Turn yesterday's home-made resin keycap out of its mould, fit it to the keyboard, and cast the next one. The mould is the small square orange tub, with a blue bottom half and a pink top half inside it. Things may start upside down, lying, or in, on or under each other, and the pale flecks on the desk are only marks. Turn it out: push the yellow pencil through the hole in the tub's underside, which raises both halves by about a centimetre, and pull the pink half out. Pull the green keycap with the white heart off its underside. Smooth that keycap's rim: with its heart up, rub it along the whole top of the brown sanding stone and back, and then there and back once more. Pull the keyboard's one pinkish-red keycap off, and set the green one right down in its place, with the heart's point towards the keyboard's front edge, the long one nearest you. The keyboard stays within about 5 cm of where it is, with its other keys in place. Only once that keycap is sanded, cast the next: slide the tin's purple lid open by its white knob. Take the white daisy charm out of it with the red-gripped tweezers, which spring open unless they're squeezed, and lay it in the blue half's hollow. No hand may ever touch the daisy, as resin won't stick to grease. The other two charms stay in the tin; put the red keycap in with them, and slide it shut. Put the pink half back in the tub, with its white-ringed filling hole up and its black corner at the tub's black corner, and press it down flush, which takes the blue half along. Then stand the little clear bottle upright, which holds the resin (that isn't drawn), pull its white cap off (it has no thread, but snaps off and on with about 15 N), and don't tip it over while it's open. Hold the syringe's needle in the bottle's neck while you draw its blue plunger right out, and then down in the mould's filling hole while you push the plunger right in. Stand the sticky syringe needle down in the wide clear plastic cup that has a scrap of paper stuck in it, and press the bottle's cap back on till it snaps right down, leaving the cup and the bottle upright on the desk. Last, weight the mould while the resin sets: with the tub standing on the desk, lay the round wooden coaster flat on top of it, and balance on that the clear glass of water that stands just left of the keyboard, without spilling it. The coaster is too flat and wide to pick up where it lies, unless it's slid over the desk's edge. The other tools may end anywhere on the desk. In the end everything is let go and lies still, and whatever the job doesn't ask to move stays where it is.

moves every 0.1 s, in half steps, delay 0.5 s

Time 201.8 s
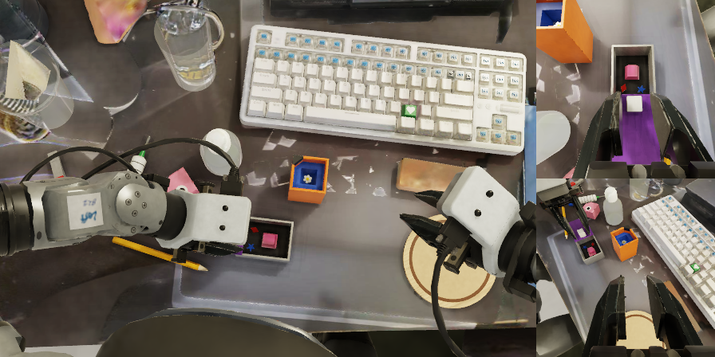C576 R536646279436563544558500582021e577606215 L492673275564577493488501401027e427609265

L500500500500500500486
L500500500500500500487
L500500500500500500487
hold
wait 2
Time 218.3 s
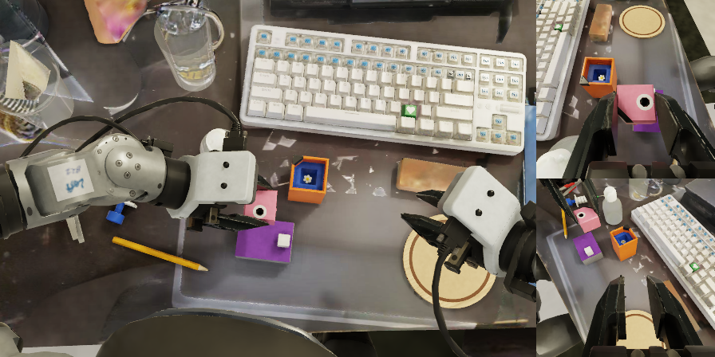C576 R536646279437563544558500582021e577606215 L500658281578562492491498400035e427607265

L505494505
L505494505
L505494505
L505494503
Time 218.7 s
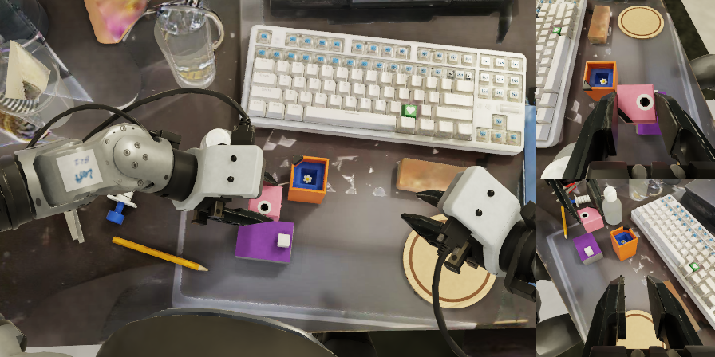C576 R536646279437563544558500582021e577606215 L501657282577563489488497401035e428608267

L505494503
L505494503
L505494503
L504494501
L505496503
L503496504
L502496502
L502494502
L502494502
L502496502
L503496504
L503494504
L503494504
L503496504
L503496504
L503496504
L502496502
L502496502
L502496502
L525494516
L541492530
L535496531
L525498531500496500490
L526498524
L528494522
L521494521
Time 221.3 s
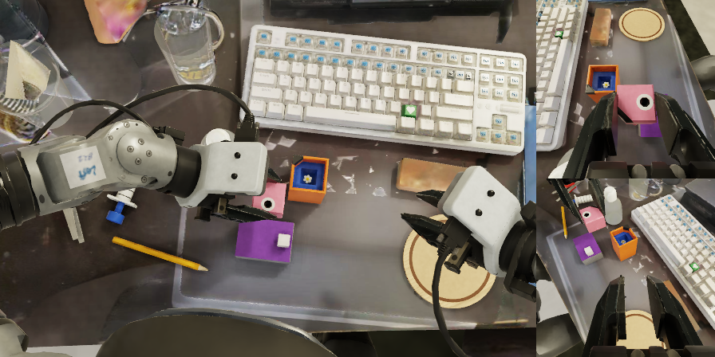C576 R536646279437563544558500582021e577606215 L503657283578562489487499401035e429608268

L517494518
L514500514
L512504512
L514506510
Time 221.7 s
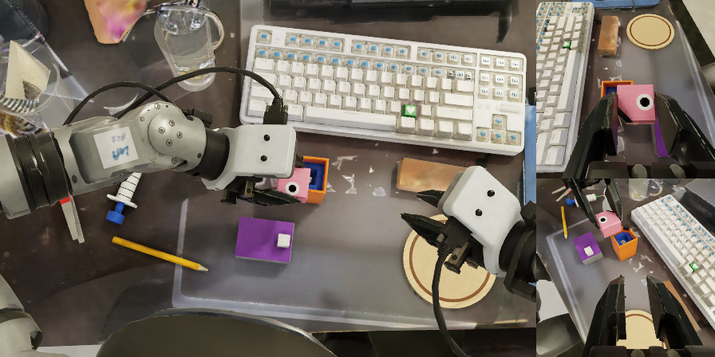C576 R536646279437563544558500582021e577606215 L509657288578562489487499401035e435610272

L514506510
L509506509
L505504505
hold
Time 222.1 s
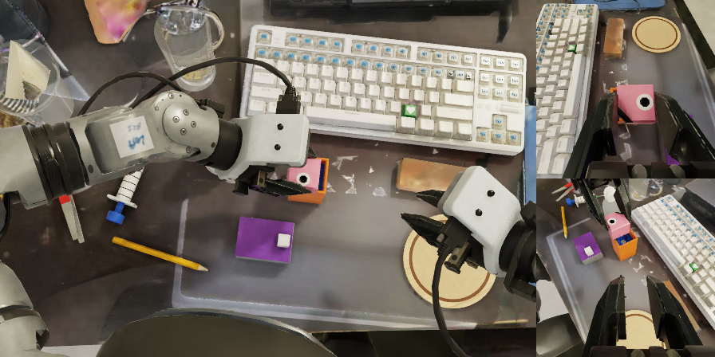C576 R536646279437563544558500582021e577606215 L512657290577562490487499401035e438611274

hold
hold
hold
hold
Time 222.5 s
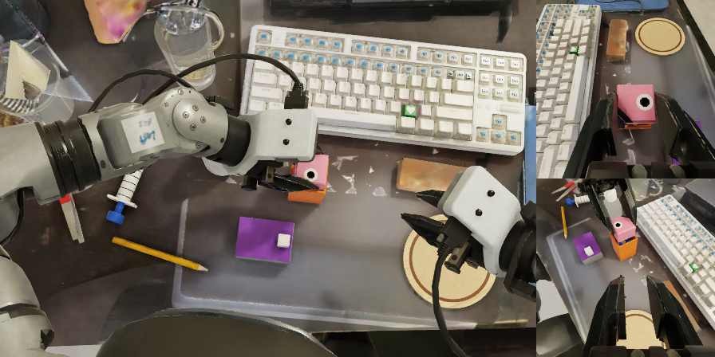C576 R536646279437563544558500582021e577606215 L514658291578562490488499401035e440612275

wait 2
L500504500500500498490
L498508502
L498510502
L500510502
L500512500
L500512500
L498514500
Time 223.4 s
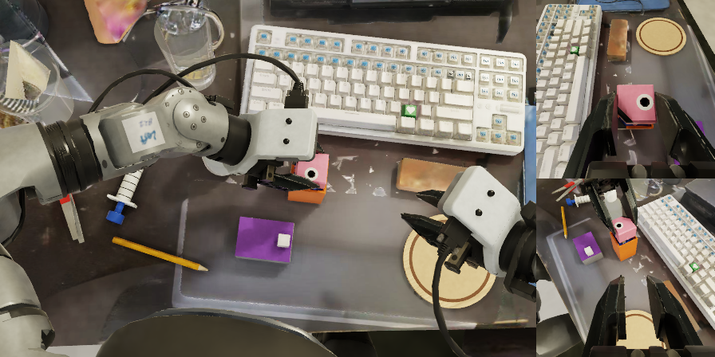C576 R536646279437563544558500582021e577606215 L514659292578561490488499401035e440612275

L500518500
L496518501
L496518499
L498510500
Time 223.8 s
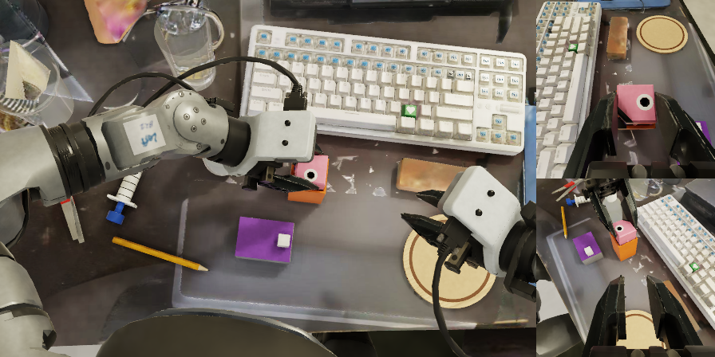C576 R536646279437563544558500582021e577606215 L514660292579561490488499401035e440614275

L498510500
L498508500
L498506500
L496508499
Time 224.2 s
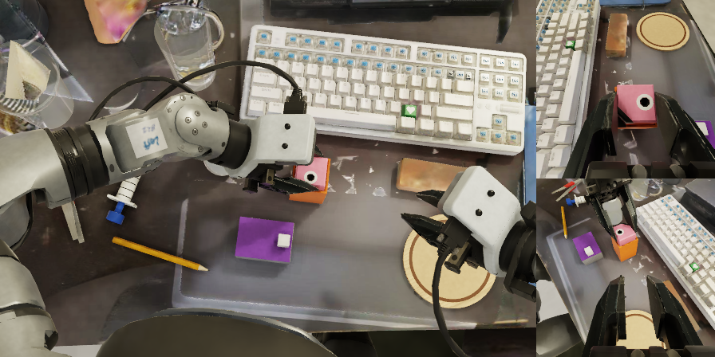C576 R536646279437563544558500582021e577606215 L514663292579561489487499401035e441615274

L496508499
L496506499
L496506499
L496506499
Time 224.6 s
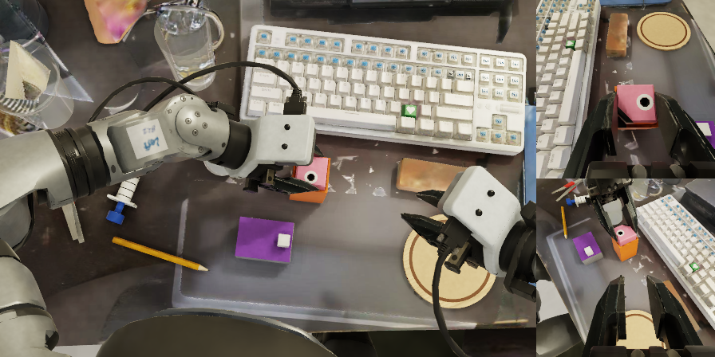C576 R536646279437563544558500582021e577606215 L514663292579560489487499401035e441616274

L496506499
L496506499
L496506499
L496506499
L498506498
L498506498
L498506498498498502514
L498506498498498502512
L498504498498498502510
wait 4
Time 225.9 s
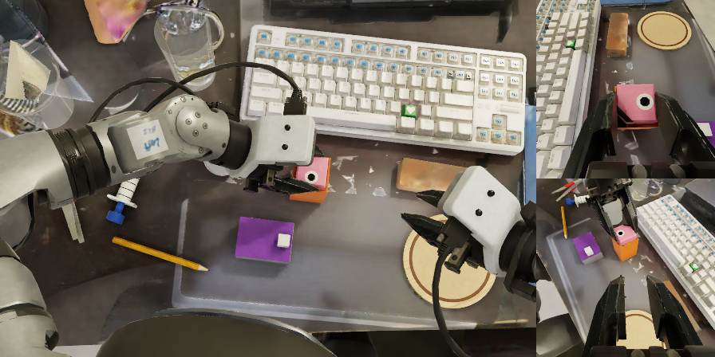C576 R536646279437563544558500582021e577606215 L514664292579561490488500401040e441616274

hold
L496470501502502500500
L492436501504502499500
L498440500
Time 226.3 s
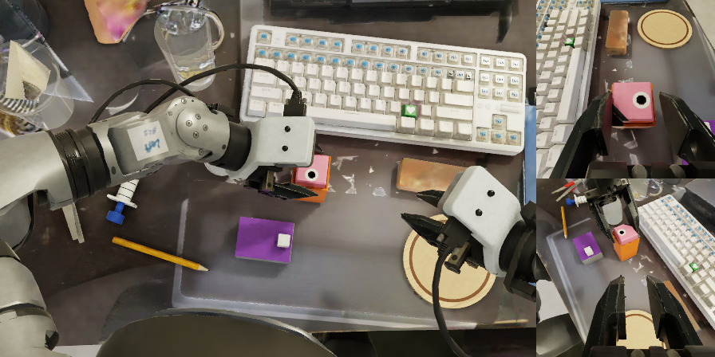C576 R536646279437563544558500582021e577606215 L514664292579561490488500401045e441616274

L512458496503504491500
L512480498501504492500
L510482502501502494500
L510484502503502493500
L511484504503500493500
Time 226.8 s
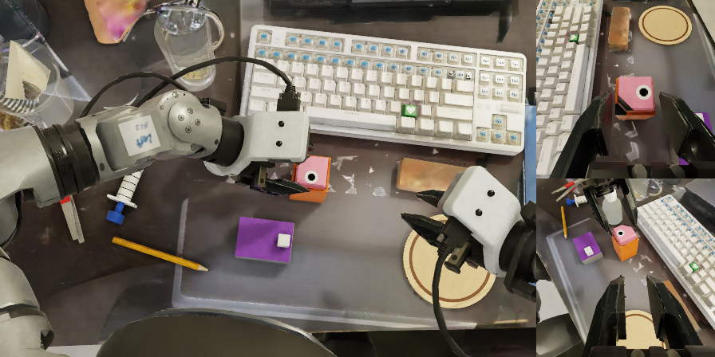C576 R536646279437563544558500582021e577606215 L511662292576564491489500401045e439613274

L511482504503500493500
L510482502503502493500
L510484502503502493500
L511482504503502493500
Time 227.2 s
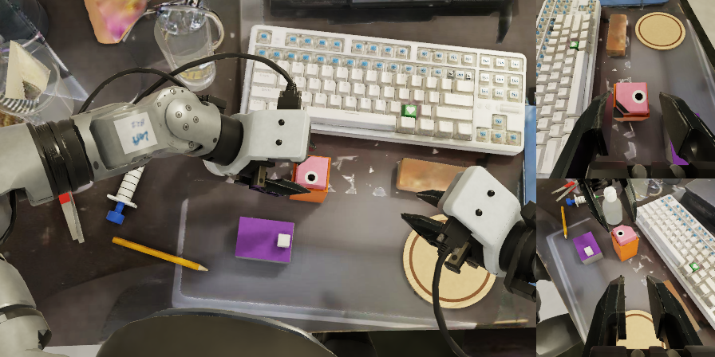C576 R536646279437563544558500582021e577606215 L512658291577563490487500401045e438611274

L511482504503502493500
L511482504503502493500
L511484504503500493500
L511484504503500493500
L509486505503500493500
L509486503503502493500
L509486503503502493500
L507490503
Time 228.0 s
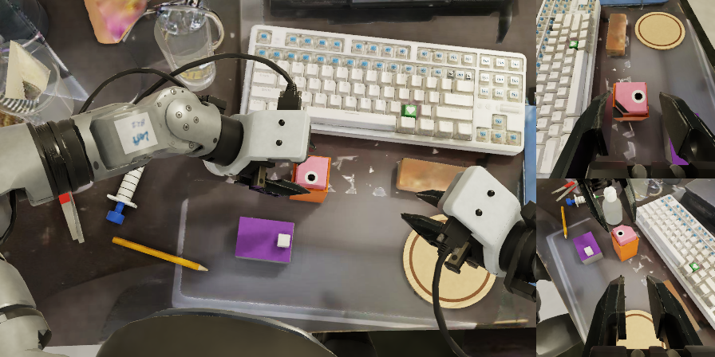C576 R536646279437563544558500582021e577606215 L511658291576564490487499401045e438611274

L507490503
L507490503
L507490503
L507490503
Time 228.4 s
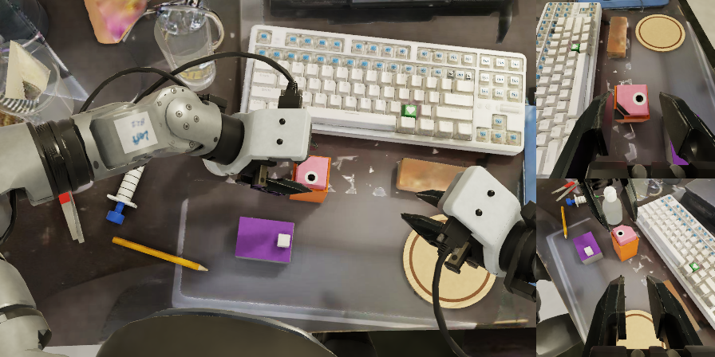C576 R536646279437563544558500582021e577606215 L512658292577563490487500401045e438611274

L507490503
L507490503
L506490501
L504492501
L504494501
L502496502
hold
L502496502
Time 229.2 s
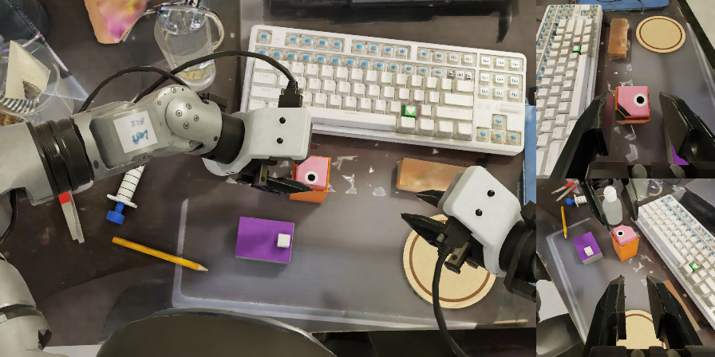C576 R536646279437563544558500582021e577606215 L512657292578562490487501401045e438611274

L502496502500500500468
L502496500500500500468
L502498500500500500481
hold
hold
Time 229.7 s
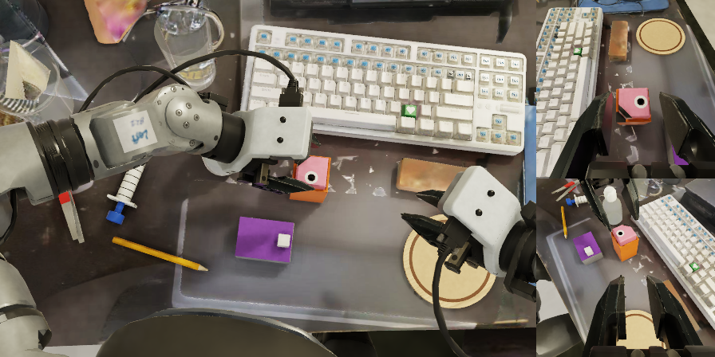C576 R536646279437563544558500582021e577606215 L513657292578562490487501401045e438611274

hold
hold
hold
hold
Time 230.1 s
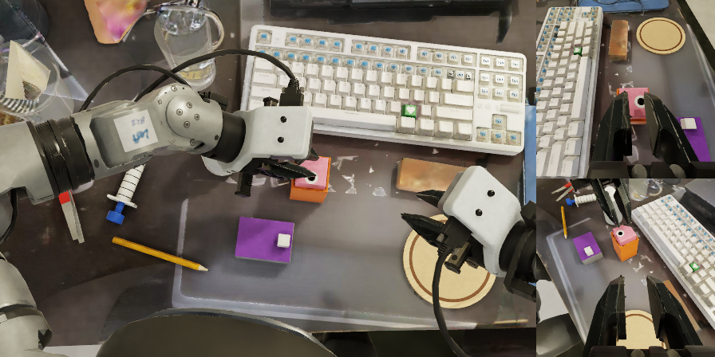C576 R536646279437563544558500582021e577606215 L513657292578562490487501401015e439611274

L502508500
L500518500
L500522502
L496524503
L488532500499498506500
L481542497498498510500
L479544497498498510500
L479542497498498510500
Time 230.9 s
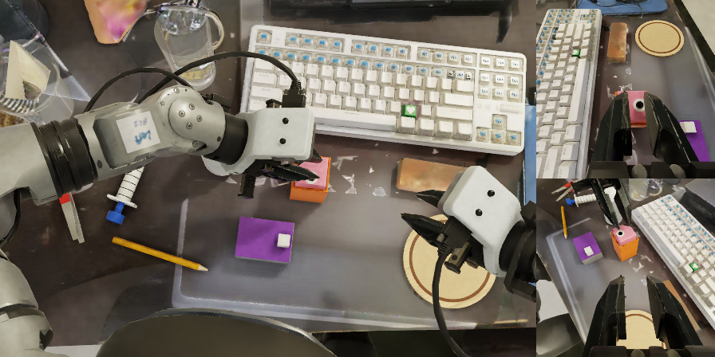C576 R536646279437563544558500582021e577606215 L514657292579561490487500401015e439612274

L477550493496498513500
L475554494496498515500
L479544495496498513500
L479538495496498513500
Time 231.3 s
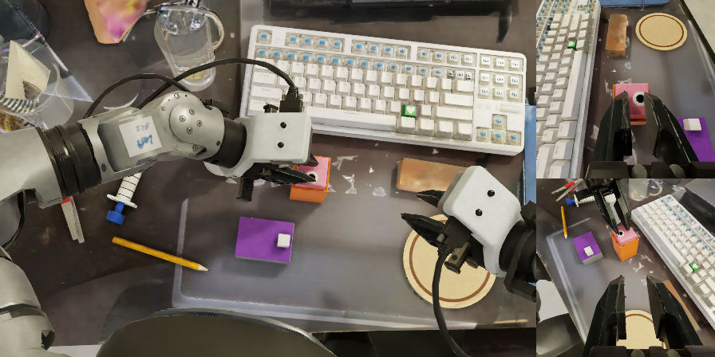C576 R536646279437563544558500582021e577606215 L513661291578561490487499401015e439614274

L479538493496498513500
L479536493496498513500
L487524496499498508500
L494510499501500504500
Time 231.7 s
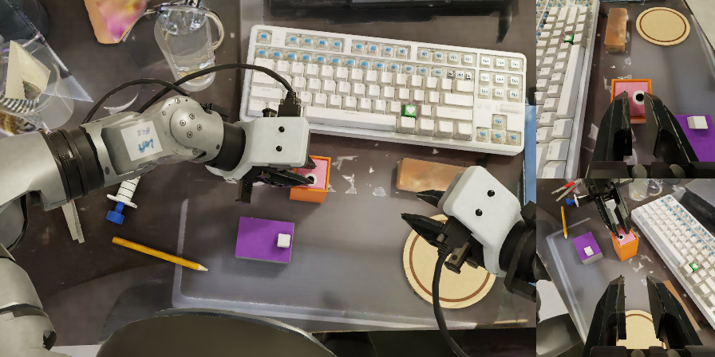C576 R536646279437563544558500582021e577606215 L513664291578561490487499401015e440615274

L498494500502500502500
L502480502502500500500
L502460502
L503444504e488482498
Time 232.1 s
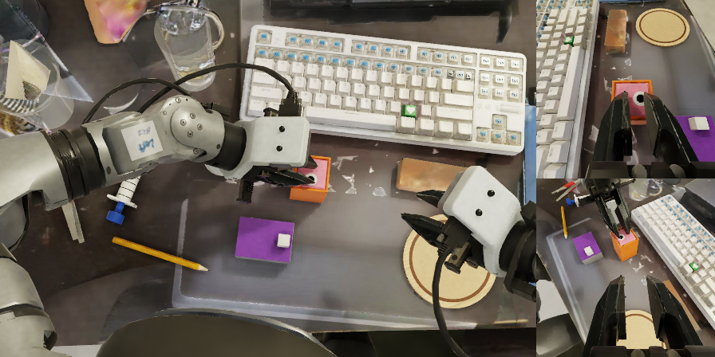C576 R536646279437563544558500582021e577606215 L513664291579561489487500401015e440615274

L500462498e490490498
L500482498
hold
L496502501
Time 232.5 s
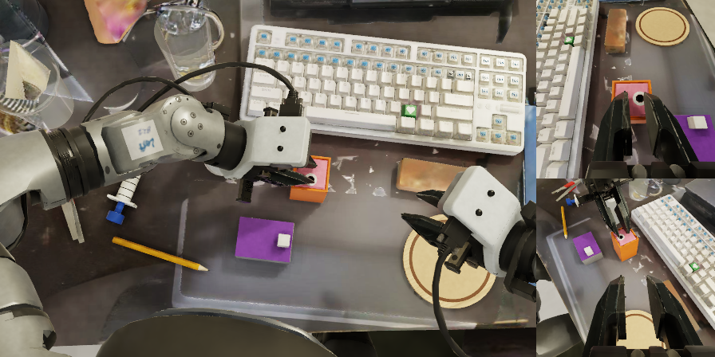C576 R536646279437563544558500582021e577606215 L513662292578562490487501401015e440614274

L496502501
L496502501
hold
hold
